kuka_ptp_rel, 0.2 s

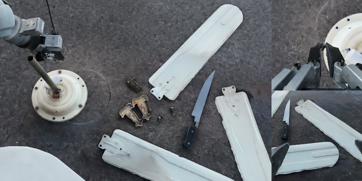R joints -114 72 27 122 12 -14 2, 289 -200 208, 79 15 -60, 16 -99 -3, 101. L joints 48 -10 28 -79 -34 3 34, 362 482 138, 29 -28 -92, -81 -58 -7, 9. Camera 111 -15 1172, 28 21 -94, 60 -80 0

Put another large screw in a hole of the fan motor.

L: PTP_REL {A1 3.13, A2 1.22, A3 0.50, A4 2.46, A5 -7.01, A6 -4.74, A7 -0.90}
L: GRIP(0.0)
